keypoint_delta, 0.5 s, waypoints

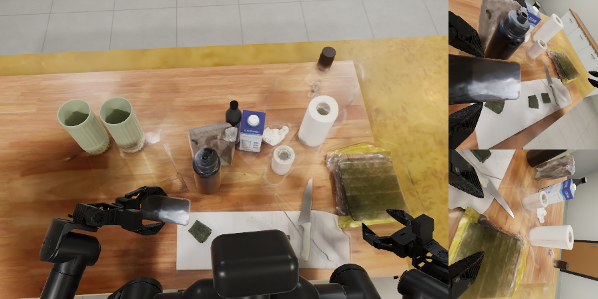R 468 1083 283, -39 58 71, 89 4 45, 95. L -175 1040 288, 68 69 25, -9 41 -91, 80. Camera 1235, 0 90 43, 100 0 0

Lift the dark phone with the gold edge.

L502502497494499509498511483
